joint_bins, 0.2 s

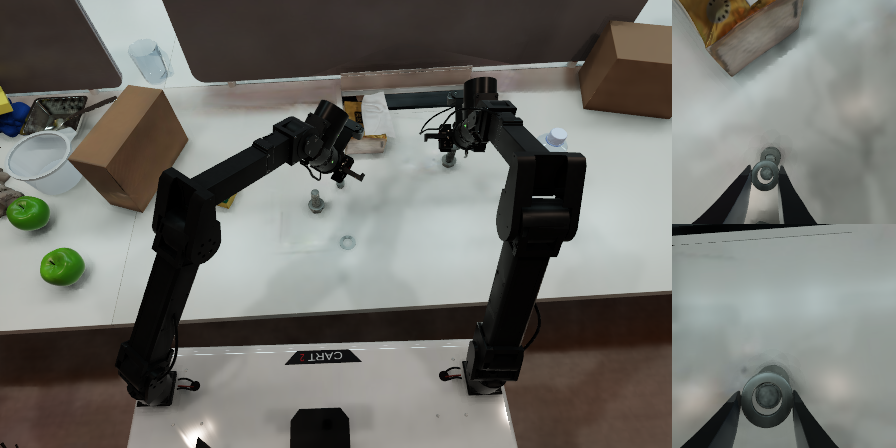R joints -3 115 91 -33 0 0, 509 -329 82, 51 -3 -86, -5 -100 0, 36. L joints -39 133 118 -43 -2 0, 453 -52 72, 38 -29 -88, -61 -79 0, 19. Camera -130 -44 832, 50 0 -87, -3 -100 -2

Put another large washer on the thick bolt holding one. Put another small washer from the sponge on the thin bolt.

128 129 126 131 128 128 0 128 128 126 130 128 128 0
